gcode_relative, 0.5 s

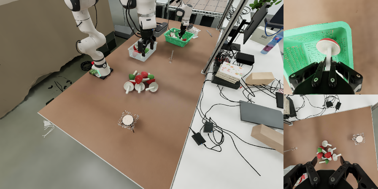R 566 -574 456, 5 2 -100, -15 -99 -3, 88. L 555 432 98, -3 0 -100, -35 -94 1, 18. Camera 851 -1144 874, -31 51 -80, 87 48 -2

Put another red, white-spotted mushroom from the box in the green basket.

T2 G91 G1 X-0.4 Y-0.1 Z-14.3 A0.1 B0.0 C-0.4 S42.0
